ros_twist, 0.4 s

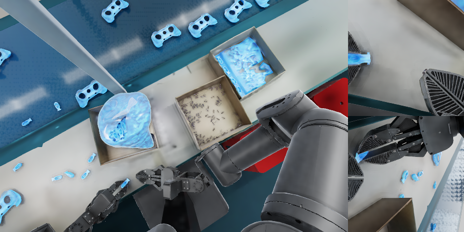R 142 -8 68, 44 81 -38, 88 -48 0, 3. L 132 91 17, 13 -40 -91, -95 -31 0, 16. Camera 188 -196 701, 15 -7 -99, -49 -87 -1

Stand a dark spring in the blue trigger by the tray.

right_twist: {linear: {x: 0.002, y: 0.000, z: 0.001}, angular: {x: 0.00, y: -0.01, z: 0.00}}
right_gripper: {position: 0.000}
left_twist: {linear: {x: -0.002, y: 0.001, z: -0.003}, angular: {x: 0.00, y: 0.00, z: 0.00}}
left_gripper: {position: 0.027}
